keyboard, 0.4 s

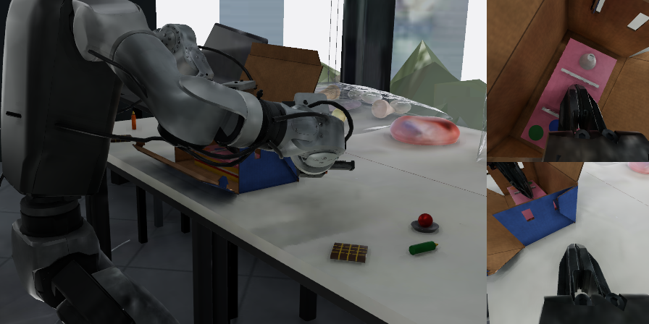R 91 270 930, -5 48 88, 100 2 5, 0. L -12 281 1074, 49 83 -27, -48 0 -88, 0. Camera 326, 0 27 96, 100 0 0

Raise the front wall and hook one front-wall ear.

R> a26 f12 s39 i1 e5
